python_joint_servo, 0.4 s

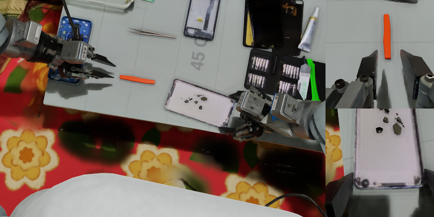R joints -67 53 4 99 -11 -17 -59, 310 -90 9, 7 61 -79, 99 -12 0, 78. L joints 63 -42 -11 -84 -8 -9 68, 341 188 48, 4 -78 -63, -100 -5 0, 25. Camera 109 17 1053, 17 4 -98, 21 -98 0
right.servo_j([-1.163, 0.917, 0.074, 1.723, -0.195, -0.289, -1.029])
right.gripper.move(0.078)
left.servo_j([1.108, -0.736, -0.190, -1.458, -0.147, -0.152, 1.195])
left.gripper.move(0.025)

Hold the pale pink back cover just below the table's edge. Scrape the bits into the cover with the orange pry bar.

right.servo_j([-1.165, 0.920, 0.072, 1.720, -0.198, -0.286, -1.025])
right.gripper.move(0.096)
left.servo_j([1.121, -0.677, -0.200, -1.479, -0.195, -0.156, 1.203])
left.gripper.move(0.026)
